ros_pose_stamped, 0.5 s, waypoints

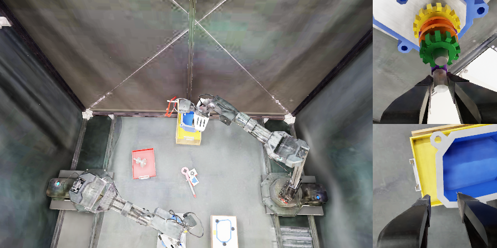R 285 -24 219, 6 35 -94, 99 -17 1, 24. L -216 88 102, -17 21 -96, -78 -63 0, 13. Camera -167 16 1135, 44 0 -90, 2 -100 1
right_pose: {position: {x: 0.2852, y: -0.0242, z: 0.2186}, orientation: {x: -0.751, y: -0.636, z: -0.139, w: 0.113}}
right_gripper: {position: 0.0237}
left_pose: {position: {x: -0.2157, y: 0.0882, z: 0.1015}, orientation: {x: -0.895, y: 0.426, z: 0.121, w: 0.058}}
left_gripper: {position: 0.0126}

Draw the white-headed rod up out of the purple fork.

right_pose: {position: {x: 0.2852, y: -0.0242, z: 0.2185}, orientation: {x: -0.751, y: -0.636, z: -0.138, w: 0.113}}
right_gripper: {position: 0.0238}
left_pose: {position: {x: -0.2170, y: 0.0882, z: 0.1235}, orientation: {x: -0.894, y: 0.428, z: 0.121, w: 0.057}}
left_gripper: {position: 0.0000}
